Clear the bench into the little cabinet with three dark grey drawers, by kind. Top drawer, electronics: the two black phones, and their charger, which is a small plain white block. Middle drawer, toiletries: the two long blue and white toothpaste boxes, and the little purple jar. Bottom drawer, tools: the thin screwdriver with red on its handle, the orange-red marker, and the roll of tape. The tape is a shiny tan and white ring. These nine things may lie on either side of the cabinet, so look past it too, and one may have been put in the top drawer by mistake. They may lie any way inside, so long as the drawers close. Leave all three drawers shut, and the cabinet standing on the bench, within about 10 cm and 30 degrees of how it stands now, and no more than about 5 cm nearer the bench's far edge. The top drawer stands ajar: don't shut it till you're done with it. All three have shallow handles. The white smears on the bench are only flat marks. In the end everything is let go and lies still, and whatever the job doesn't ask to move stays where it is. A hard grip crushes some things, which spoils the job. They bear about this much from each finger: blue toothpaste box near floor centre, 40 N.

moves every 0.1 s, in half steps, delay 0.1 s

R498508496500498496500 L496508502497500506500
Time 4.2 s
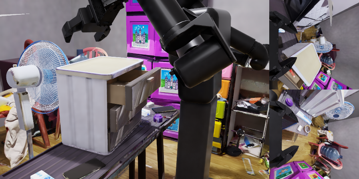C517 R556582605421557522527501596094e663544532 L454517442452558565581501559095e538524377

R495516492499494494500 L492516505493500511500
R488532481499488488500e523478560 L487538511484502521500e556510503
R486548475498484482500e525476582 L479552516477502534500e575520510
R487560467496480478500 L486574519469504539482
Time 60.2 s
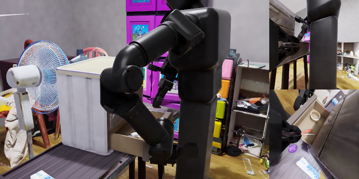C517 R526606516459588476481517597008e603569585 L540615481522501598500600499012e492539403

R450566412514482495492
R459574419518486495492
R466574433522490496492
R482562451518494496492e443498461
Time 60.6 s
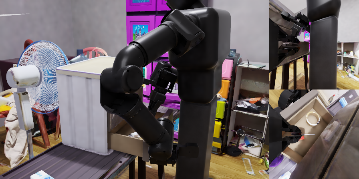C517 R516619500463591482471507595008e586574571 L540615481522501598500600499012e492539403

R491550467514496497492e456492480
R495536488510498499492
R501522494
R502512500500500498514
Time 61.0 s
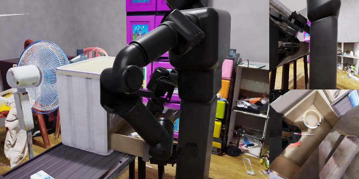C517 R514627494464593488469500595008e578574566 L540615481522501598500600499012e492539403

R502506500500500498512
R502502500500500500509
hold
hold
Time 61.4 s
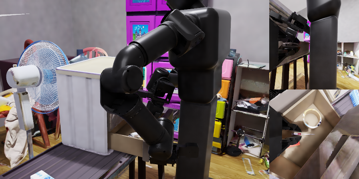C517 R513628494464593488468500595018e578574566 L540615481522501598500600499012e492539403

R504504502
hold
hold
hold
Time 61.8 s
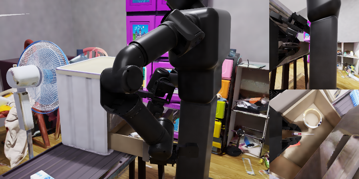C517 R514629494464593488468500595018e578574566 L540615481522501598500600499012e492539403

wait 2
R500490500
R498478502
R495466516495498506540
R490458529489496513540
R494452547485494517540e525478580
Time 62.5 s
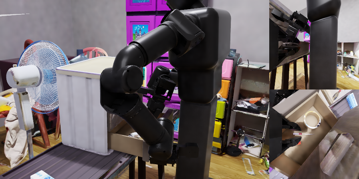C517 R514625494463592486468502595028e579574568 L540615481522501598500600499012e492539403

R496444552484492519531e534470591
R512440571486484523520
R527438578486478527510
R535454583490478525500
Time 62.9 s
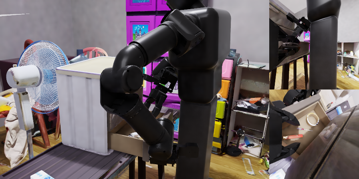C517 R516614507452582470458508590075e590565589 L540615481522501598500600499012e492539403

R539468579494478521500
R539490581495476516500
R539504581495474512500e599406558
R541528577497474512500e589418535 L490498505
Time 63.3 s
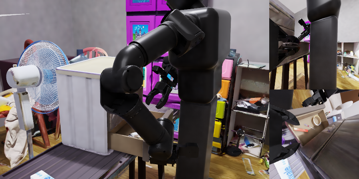C517 R523609523447572456441506580077e610548608 L540615481522501598500600499012e492539403

R542542571499474512500 L481498510
R541554555503478508500 L454498522
R529550540502484506500 L432498532
R518540519500492502500 L413498541
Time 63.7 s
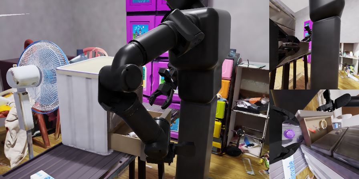C517 R530615535450567446427500568077e623536613 L536615483523501597502600499013e491538404

R507536511 L407498544
R500518500 L403498544
R500506500 L405498542
L407498542
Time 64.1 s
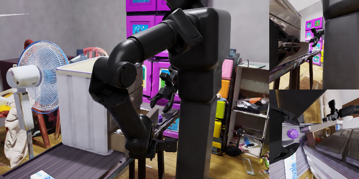C517 R532621537450567445426500567077e623536612 L520615490523501597502600499012e487535406

L409498542
L425498534
L440498527
L457498520
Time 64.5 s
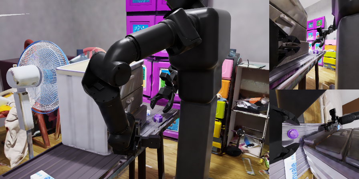C517 R532621537450567445426500567077e623536612 L506615497523501597501600499012e484534410

L465498515
L473498512
L475498512
L481498510502498502523
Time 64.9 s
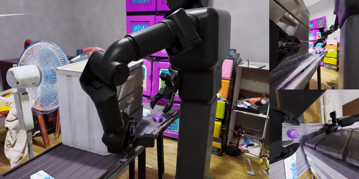C517 R532621537450567445426500567077e623536612 L501615499523501597501600499012e482534412

L487498507502498502523
L490500503500498500519
L490502499498498500507
L490500499
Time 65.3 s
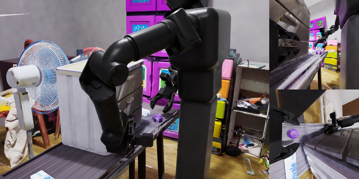C517 R532621537450567445426500567077e623536612 L500615500523500597501600500033e482534413

L492500499
L492500501
L494500501
L494500501
L494498501
L504498496
L515498491
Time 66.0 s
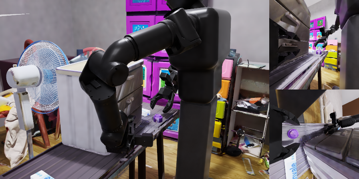C517 R532621537450567445426500567077e623536612 L500615500522500597501600499034e482534412

L535492483
L550486478
L538458479
L521430486
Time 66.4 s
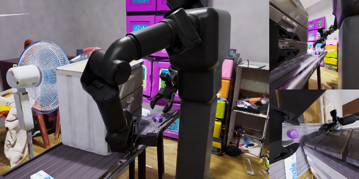C517 R532621537450567445426500567077e623536612 L504612497522501598499600499034e484531407

L507408491
L505398492
L503412494
L502430498
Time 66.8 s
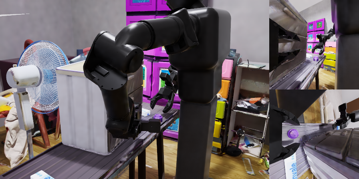C517 R532621537450567445426500567077e623536612 L506595494522501598500600498034e492519395

L498460504
L491484507
L497494506
L504500502
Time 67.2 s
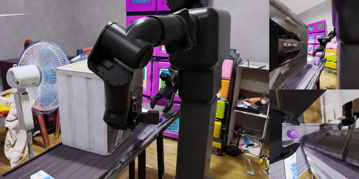C517 R532621537450567445426500567077e623536612 L504588495521500598500600500034e497516390

L508500499
L508500499
L508500499
L508500499
L506500499
L504502500
hold
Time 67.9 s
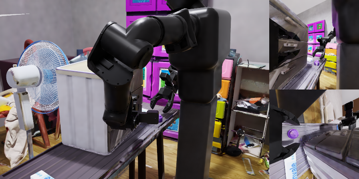C517 R532621537450567445426500567077e623536612 L504588495522500598500600499034e496516390

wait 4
R500510500 L493500509
R500520500 L483500517
R504532498 L478500522502500502492
R506542496 L476498524502500502492
R506540496 L485498515500500502468
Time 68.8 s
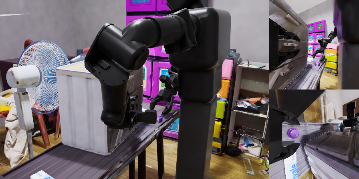C517 R531625537450567445426499567077e622538611 L502588498522500597501600500030e494517392

R506534498 L493498507500500502472
R504528498500500500488 L496498502500500500483
R504524498500500500488 L498500500500500500489
R504512498500500498460 L504500498500500500489
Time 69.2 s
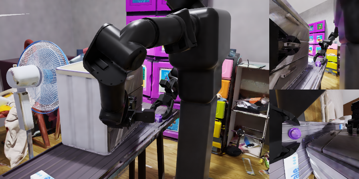C517 R531632537450567445426500567072e621542610 L501588499522500597501600500013e493517393

R504504500500500498464 L512500495500498500488
R502500500500500500474 L533500485
R502500500500500500482 L552500476
R502488500500500500482 L570500468
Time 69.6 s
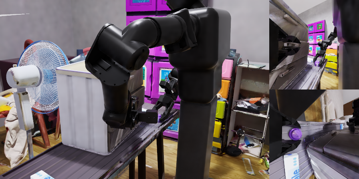C517 R532633537450567445426500567052e621542610 L505588497522500598500600500013e495516391

R502478500500500500482 L577500463
R496448502498506500490 L583500463
R492424505494512499490 L583500463
R490414505494512499490 L583500461
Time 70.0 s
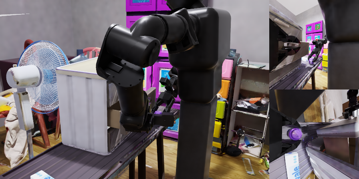C517 R532626537449567446428502569052e623539611 L520588490522500598499600501013e501515387

R490414505496510498490 L583500461
R492436503496506500490e518476504 L573500466
R494458502498504502490e514488501 L562500471
R502484502 L543500480
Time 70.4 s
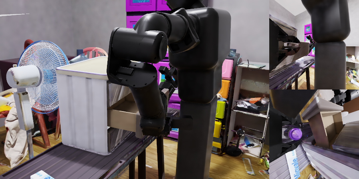C517 R530611538447566447433505574052e626532613 L535588483522499598499600501013e505513385

R500494500 L529500488
L514500495
L506500498
hold
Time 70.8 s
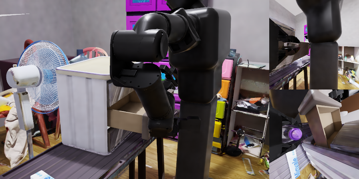C517 R530610538446565447433505574052e627531613 L539588481521500598500600500013e505513384

hold
R498488500500502498490 L502500498500502500522
R498476500 L502500498500502500522
R492448499496506500490 L500500500500500500519
R492428497494510499490 L498500500500498500508
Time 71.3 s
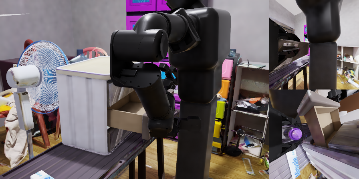C517 R530606538446566447435507576052e627530614 L540588481522500597501600500029e505513384

R485404489496512500490 L499500490
R481392484494512502490 L500500478
R478400472492510505490 L498502456
R475418466494510502490 L495502440
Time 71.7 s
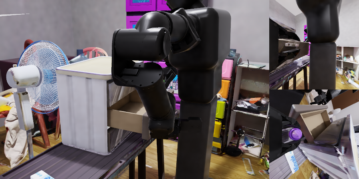C517 R528588535442564449443512581052e626526615 L540587478522499598501600501034e508512383

R467438439492512503490 L490506427493492493500
R457450421490512505490e424608476 L483510421489484487500
R456484409490514499490e410634451 L474516408484472477500
R450510412492518497490 L465520399479462468500
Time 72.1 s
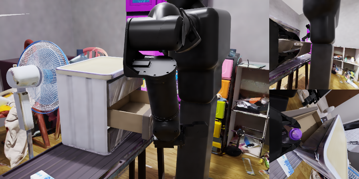C517 R521577523437561452451516586052e614539612 L537588463513502599509600497034e515505379

R451542420497522492490 L459524397477458464500
R450564428503528488490 L456524401479456466500
R448574454509536487490 L446524412481456467500
R446574480515542491490e464576387 L443524420483456465500
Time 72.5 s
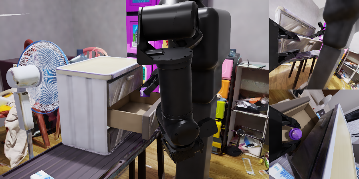C517 R509586509431564467471517594052e597562595 L527593443484517597536593490034e521499378

R449562508518544495490e486558401 L430524434485456467505
R456552524518542498490 L421526442487456469505
R466536527516534501490 L410528451489454467510
R479528518512524501490 L400530458491454465508
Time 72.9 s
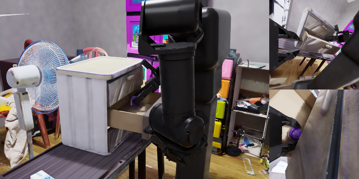C517 R498597513426568499502504600052e592573577 L512598430459534585561579498039e522496378

R489520509506512501490 L393528463493454466512
R498520502e517508483 L389526465495454466508
R500510500500500500514e517508485 L391524465499456466512
R500504500498502498512 L393524467501460468508
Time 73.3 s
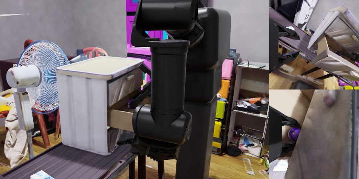C517 R496600515426567507509500600052e593575572 L489605421444551565577560520051e520495379

R498500500498500500509 L397524469505462467511
L399522470507464469508
L403524468510466471511
L401524468512464473508
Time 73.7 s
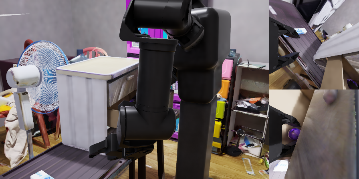C517 R496601515426567507510500600062e594576571 L467611414441563550580539545063e517494380

Re509504487 L399524466514464471505
Re509506485 L399524466516466471500
L405520468518468474500
L409518473518470476500
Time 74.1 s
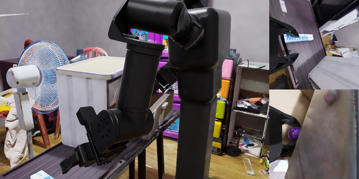C517 R496601515426567507510501600062e595576570 L447616406444572542571515569069e513497381

L430516480513478483500
L447514488511486491500
L473520494506494496500
L490524499
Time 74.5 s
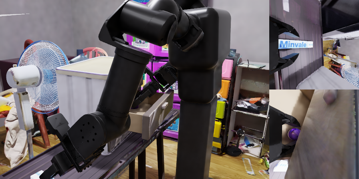C517 R496601515426567507510501600062e595576569 L435620401447574541561500579069e509502382

Re507504487 L500516500
Re507504487 L498506500
L498500500
hold
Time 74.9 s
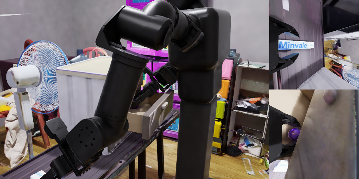C517 R496601515426567507510501600062e596577568 L434623401447575540561500579069e507504383

hold
hold
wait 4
R502490498 L500512500
R504478498 L500526500
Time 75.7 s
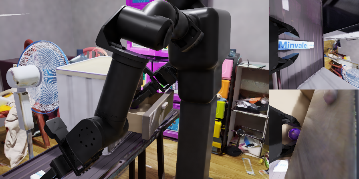C517 R496601515426567507510500600062e596577568 L434623401447574541561500579069e507505383

R515470489492492497507 L502536496500498500500
R524468480484484495507 L503540494
R534460477475478494505 L505536494498498498485
R541456468471472490500e514494523 L505528494498500498485
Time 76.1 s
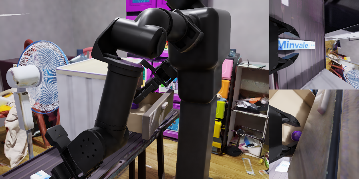C517 R500595511429570495501509600067e596576570 L434629402446574541560500580068e504510385

R545446486469470487500e507486538 L501514494500500500460
R550442500464468483500 L504506496500500498464
R541444539477482486500 L504502496498500498474
R540452565487494485500 L502504498498500498487
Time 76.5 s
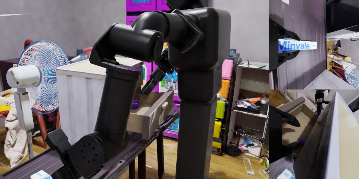C517 R511585508442572463482533593068e598572580 L434632401446574540560500580036e503512386

R535472577496504482500 L504494498500500498487
R527490586504512482500 L506484498500500498487
R524514596506518479500e534440575 L520468504502508500490
R521532609508524475500e543432577 L531456513504514502490
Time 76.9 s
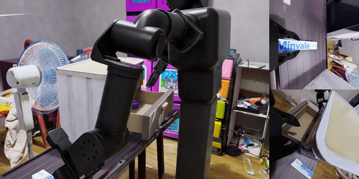C517 R519580524451579462490538592068e602564593 L436630402448575541561499579036e504509385

R515548607512526475500 L550444518504520502490
R507556602512528475500 L562434523504524502490
R500568594510530475500 L560440517504522502490
R494576591510532477500e510474521 L550450516504518500490
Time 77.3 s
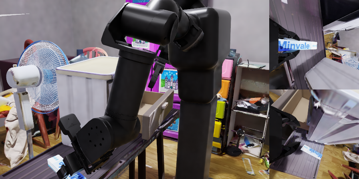C517 R522590545460589478514530594068e609555603 L447619406454573551572498569036e511501381

R481584580512536477500e489488511 L533466511502512500490
R470588575514538477500 L519478506502506502490
R459590556514538477500 L510490503
R450588548518540476500 L506496498
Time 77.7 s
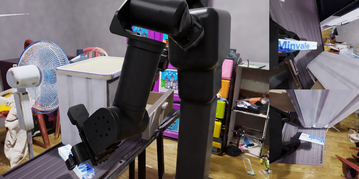C517 R517607562472596496543516589068e605554603 L453613408457571556577497563036e514495380

R456572528514532481500e428520478 L504498498
R465558517513524485500e437504489
R481542510509510491500
R496534498 L500500496
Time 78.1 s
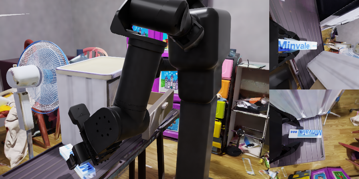C517 R508621568484598511562501579068e593559599 L453612408458571556578497563036e515495380

R502518500
R502508498e497492508
R500502496e497490508
hold
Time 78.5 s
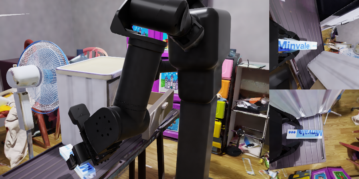C517 R508624568485598511562500579068e592559598 L453612408458571556578497563037e515495380

hold
hold
R502508500 L508492501500504498490
R502516500 L514486503500506498490
R502528500 L531470511500512500490
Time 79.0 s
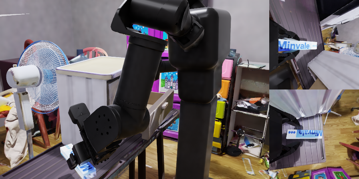C517 R508625568485598512562500579068e591559599 L454611408459572556579496562037e516494380

R504536498500502500500e495494506 L550456520502518502490
R504534496e493490509 L566436527504524502490
R502528504 L579426533504530500490
R500520502500500500486 L584418541504532502490
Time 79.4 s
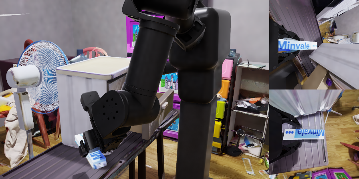C517 R508631568485598511562500578068e591558599 L466601412468571563587496549037e522485380

R500516500500500500486 L586416545504532502490
R500510498500500500460 L579424552504530500490
R502506498500500500463 L569432556502530500490
R500502500500500500474e491486513 L558444573502530500490e538452519
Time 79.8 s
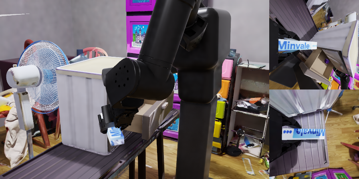C517 R508634568485598512563500578049e591558599 L481587419482570569595496530037e529473383

R500504500500500500481e489484515 L551452584500528500490e534458519
R502494500500500500481 L543462607500528502490
R504484500500500500481 L540470621498530502490
R520470496500486504490 L539480625496528502490
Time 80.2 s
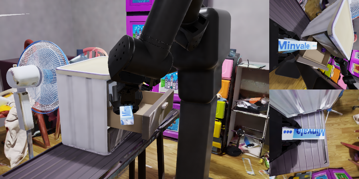C517 R509633568485598512563500578042e591556602 L494577439498571570600496507037e534463388

R529460492499472508490 L536488623496524502490
R553446488497460510490 L536500617498522500490e484508495
R569434482495450512490e565434553 L535510611498520502490e473528484
R577428482497448514490e570424550 L524522598502514504490
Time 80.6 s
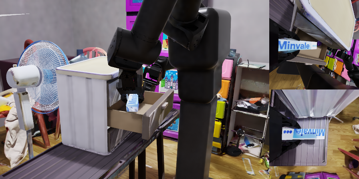C517 R518624565478597505543505590042e599549608 L500577462508574567600497491037e530462390

R577424480497448514490 L523532582504512502490
R566436478497456510490 L509552557502506500490
R551444486499466508490 L498564542
R531462489498478504490 L480566524
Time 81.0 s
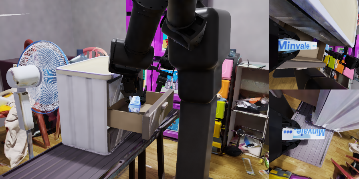C517 R533611561470595493510510599042e611535616 L503585476511574567599498485037e519474386

R518476495500486504490 L469562513500500502490
R506488496500494502490 L468552505
R500494500 L476540504
L486528503
